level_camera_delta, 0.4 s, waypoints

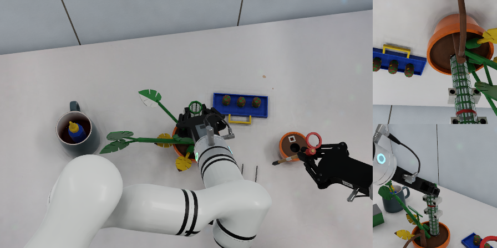R 213 821 252, -69 50 52, 61 2 79, 5. L 18 841 343, -16 65 75, -98 0 -21, 25. Camera 1030, 0 94 35, 100 0 0

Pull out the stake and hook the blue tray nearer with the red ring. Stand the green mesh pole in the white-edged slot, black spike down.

R464490546479521511495 L500500499500500500511
